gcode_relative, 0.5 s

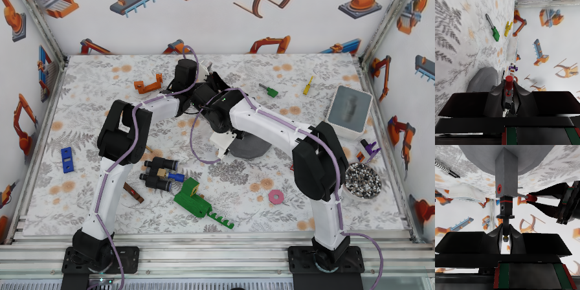R 404 -111 169, 58 -41 -70, 59 81 2, 14. L 491 -75 97, 30 -92 -27, 7 -26 96, 16. Camera -177 -3 948, 50 -1 -87, 0 -100 1

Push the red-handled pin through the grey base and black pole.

T1 G91 G1 X0.1 Y0.0 Z1.0 A0.0 B0.0 C0.0 S0.0
T2 G91 G1 X-0.4 Y0.2 Z-1.1 A0.0 B0.2 C0.0 S0.0
